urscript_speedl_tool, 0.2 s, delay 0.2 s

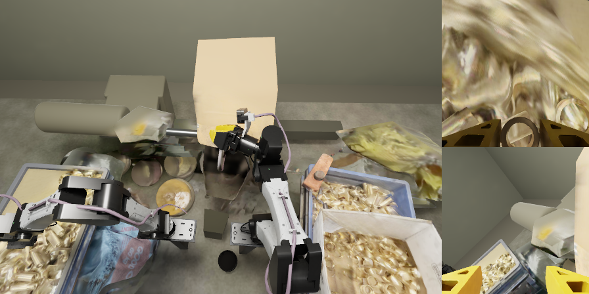R 2 611 399, -89 2 46, 38 59 71, 42. L -625 819 124, -60 80 2, -9 -9 99, 24. Camera 1463, 2 87 49, 100 -3 0

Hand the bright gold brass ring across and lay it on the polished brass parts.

speedl(in_tool([0.000, 0.000, 0.000, 0.00, 0.00, 0.00]), a=5) # right
rq_move(139) # right
speedl(in_tool([-0.005, -0.026, 0.083, 0.06, 0.03, -0.01]), a=5) # left
rq_move(224) # left
